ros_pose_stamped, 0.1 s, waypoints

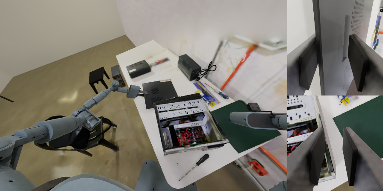R 559 -234 310, 48 12 -87, 23 -97 -1, 21. L 773 345 33, 39 -73 -56, 27 -49 83, 34. Base. Head 23 55. Camera 255 18 794, 51 35 -78, 35 -92 -18
right_pose: {position: {x: 0.5585, y: -0.2341, z: 0.3095}, orientation: {x: -0.960, y: -0.112, z: -0.254, w: 0.032}}
right_gripper: {position: 0.0209}
left_pose: {position: {x: 0.7730, y: 0.3454, z: 0.0327}, orientation: {x: 0.855, y: 0.218, z: 0.114, w: 0.456}}
left_gripper: {position: 0.0342}
base: {forward: 0.0000, left: 0.0000, turn_left: 0.000}
head: {pan: 0.399, tilt: 0.952}

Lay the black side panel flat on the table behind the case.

right_pose: {position: {x: 0.5587, y: -0.2342, z: 0.3097}, orientation: {x: -0.958, y: -0.113, z: -0.260, w: 0.033}}
left_pose: {position: {x: 0.7729, y: 0.3453, z: 0.0335}, orientation: {x: 0.855, y: 0.218, z: 0.114, w: 0.457}}
left_gripper: {position: 0.0348}
base: {forward: 0.0000, left: -0.0001, turn_left: 0.001}
head: {pan: 0.397, tilt: 0.947}
